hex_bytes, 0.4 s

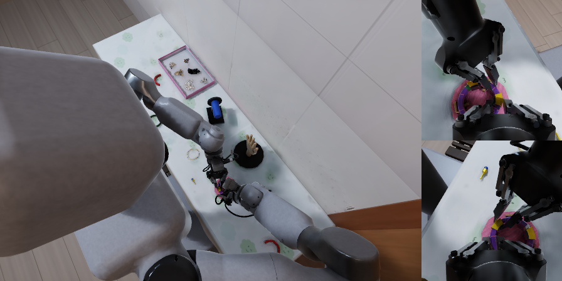R 54 1073 174, -32 93 19, 51 0 86, 9. L 39 1070 197, 12 87 -48, -97 0 -24, 15. Camera 1105, 0 93 38, 100 0 0

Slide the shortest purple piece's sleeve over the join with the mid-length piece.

80080B801800800800FFF8277F18108157FC7DAFFF
